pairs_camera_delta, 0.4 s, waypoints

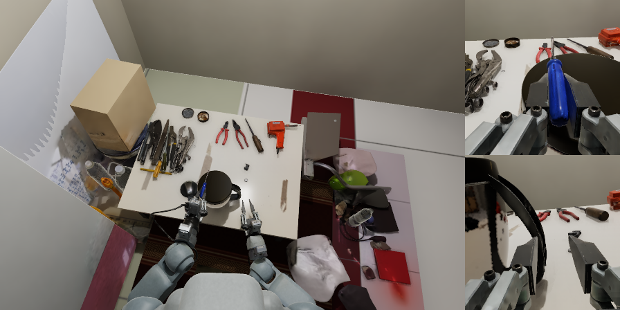R 62 212 1233, -19 -87 45, 98 -11 19, 30. L -121 142 1134, 21 -73 66, 98 20 -9, 14. Camera 1269, 1 -47 -88

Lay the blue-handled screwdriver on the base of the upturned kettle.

R: position x=+0 y=+0 z=+0 rotation rx=+0.0 ry=+0.1 rz=-0.1 grip=+1 | L: position x=+24 y=+4 z=+6 rotation rx=-0.6 ry=-0.1 rz=+0.1 grip=-14
